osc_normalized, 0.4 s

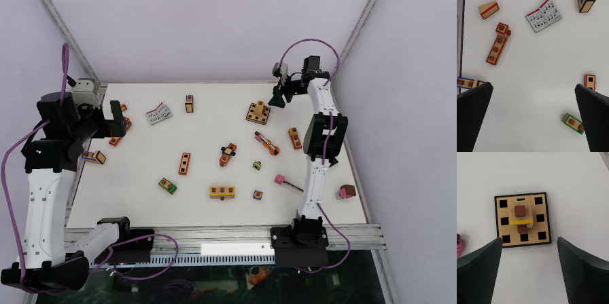R 549 -250 130, 35 76 -54, 91 -41 2, 58. L 289 299 322, 87 -4 -50, -5 -100 0, 87. Camera -154 -36 928, 48 -3 -88, -2 -100 2

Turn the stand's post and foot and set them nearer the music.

[0.014, 0.034, -0.073, -0.001, -0.004, 0.030, -0.31, 0.000, 0.000, 0.000, 0.000, 0.000, 0.000, -0.99]
